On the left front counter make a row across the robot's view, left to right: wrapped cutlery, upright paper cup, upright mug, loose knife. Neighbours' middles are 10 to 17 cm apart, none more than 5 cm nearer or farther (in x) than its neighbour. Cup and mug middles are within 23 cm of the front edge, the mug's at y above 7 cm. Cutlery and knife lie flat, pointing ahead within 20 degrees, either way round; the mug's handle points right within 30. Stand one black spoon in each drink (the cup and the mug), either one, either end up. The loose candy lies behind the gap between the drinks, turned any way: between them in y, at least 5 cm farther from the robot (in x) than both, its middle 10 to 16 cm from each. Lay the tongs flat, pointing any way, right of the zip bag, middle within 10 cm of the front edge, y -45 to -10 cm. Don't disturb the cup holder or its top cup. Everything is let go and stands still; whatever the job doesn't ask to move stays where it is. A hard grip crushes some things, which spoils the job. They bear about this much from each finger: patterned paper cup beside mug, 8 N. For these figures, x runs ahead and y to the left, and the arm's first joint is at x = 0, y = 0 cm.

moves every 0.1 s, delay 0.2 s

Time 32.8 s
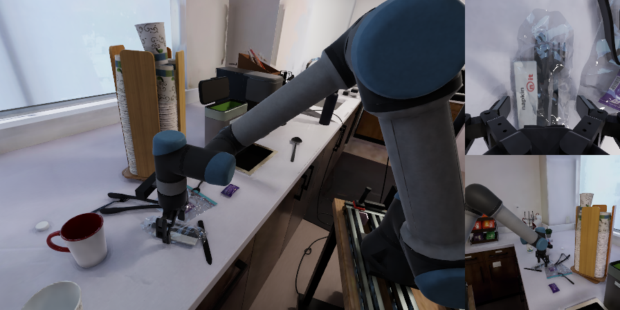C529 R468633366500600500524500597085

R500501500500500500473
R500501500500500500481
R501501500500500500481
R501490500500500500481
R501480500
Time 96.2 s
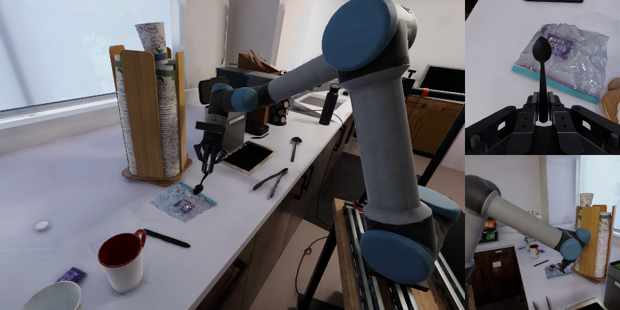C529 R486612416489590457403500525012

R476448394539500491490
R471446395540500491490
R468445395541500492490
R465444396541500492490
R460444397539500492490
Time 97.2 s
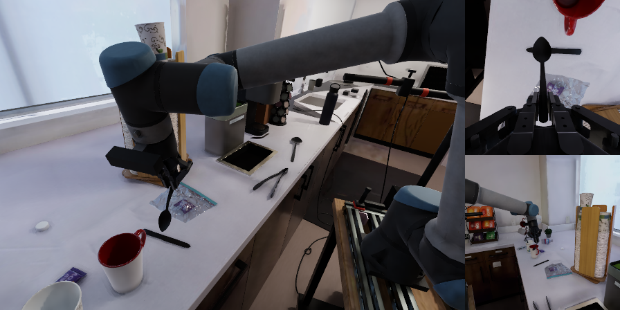C529 R469582354510594533403501526012

R452488454512500498490
R464499467508500498490
R477504480504500499490
R486506488
R492505494
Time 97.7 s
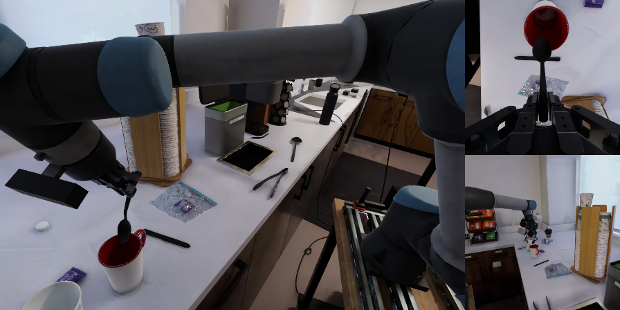C529 R453574337512587548403500525012

R496504497
R497503498
R498503499
R498502499
R499502500
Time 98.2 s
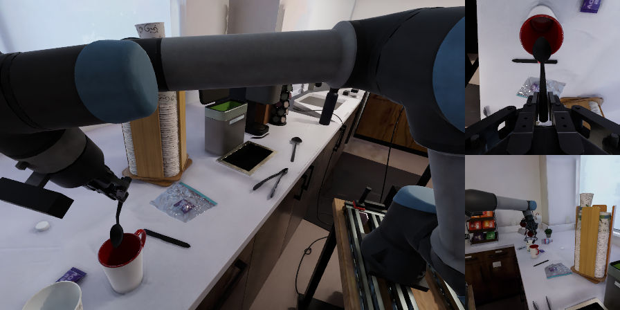C529 R451575335513586549403500525012

hold
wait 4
R502511504501501501490
R504522507502501502490
R504540507502501502490
R504554506
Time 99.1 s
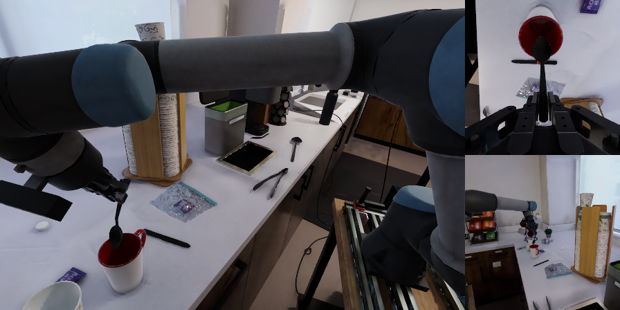C529 R450577335513586550403500525012

R503561504
R502565502
R502558502
R502549501
R502534501
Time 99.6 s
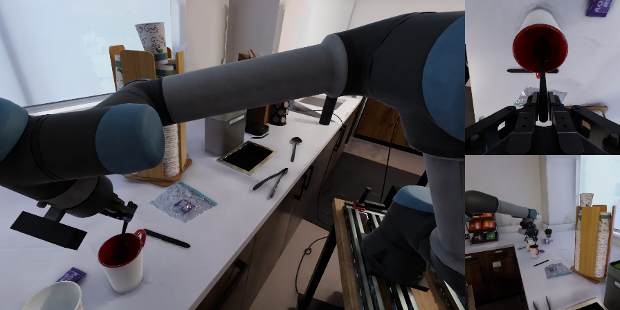C529 R451592336511585551403498526012

R502522501
R502513501
R501507501
R501504501
hold
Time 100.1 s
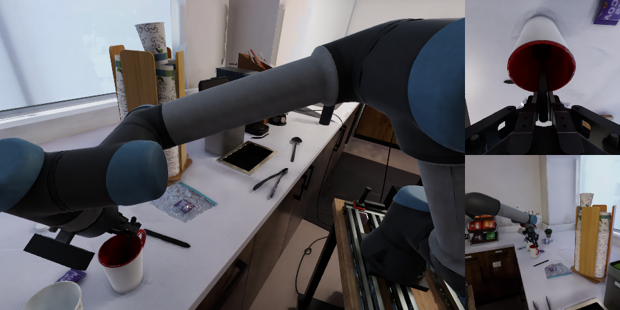C529 R451601336511585551403497526012

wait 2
R500498500
R500498500
R500498500
R499498500
R499498500
R499498500
R499498500
hold
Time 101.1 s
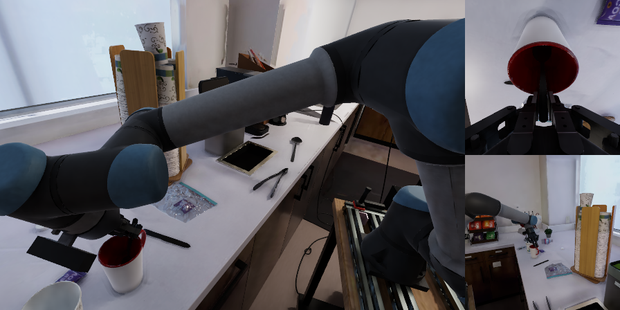C529 R452603336512585551403498526012

hold
R500499500500500500514
R500499500500500500514
R499492495500500500514
R498484491500500500514
R496469482500500500513
R495456474
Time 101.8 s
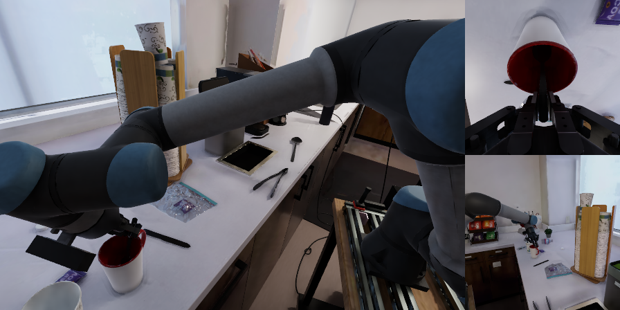C529 R451602336512585551403498526019

R498443470
R502435469
R507436475
R512440481
R513451487
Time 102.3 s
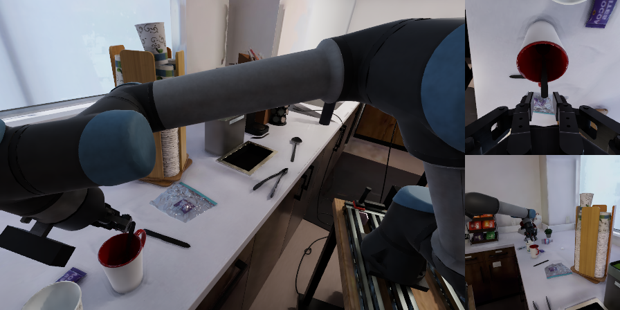C529 R450591331512585551403498526026

R512462491
R509475494
R506484495
R503491497
R502495497
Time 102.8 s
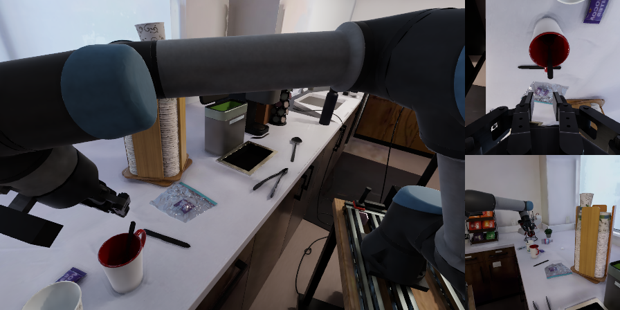C529 R453576326512585551403498526026

R501497498
R501498498
R501499498
hold
hold
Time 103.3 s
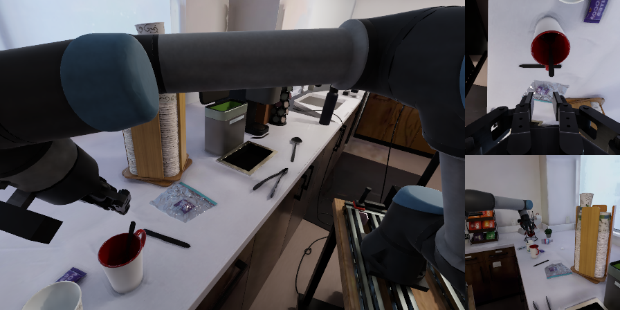C529 R454574326512585551403498526026

hold
hold
hold
hold
hold
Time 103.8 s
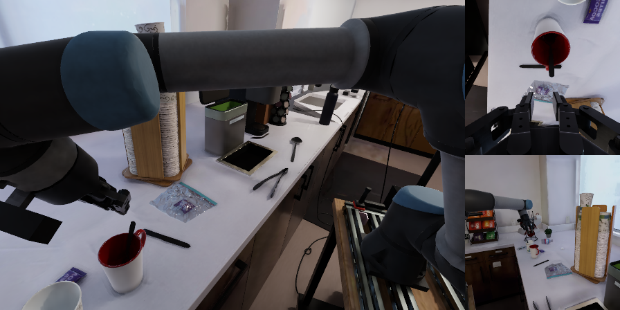C529 R454573325512585551403498526026

hold
hold
hold
hold
hold
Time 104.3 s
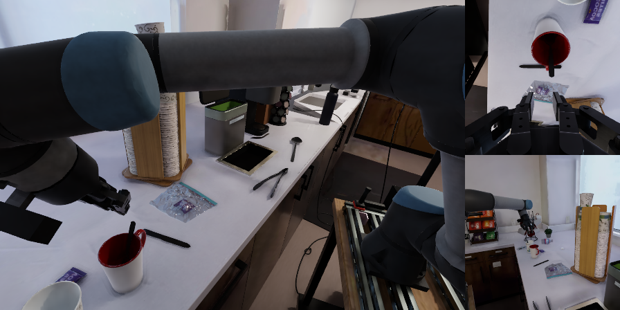C529 R454573325512585551403498526026

hold
hold
hold
hold
hold
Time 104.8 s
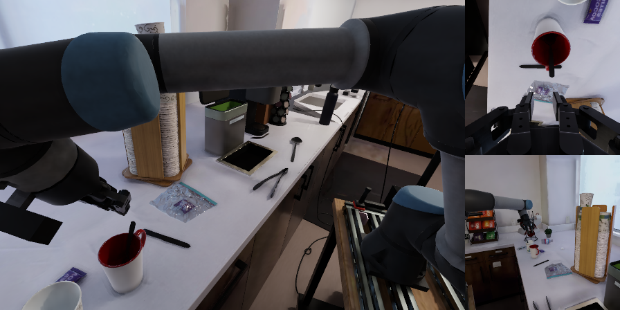C529 R454574325512585551403498526026

done
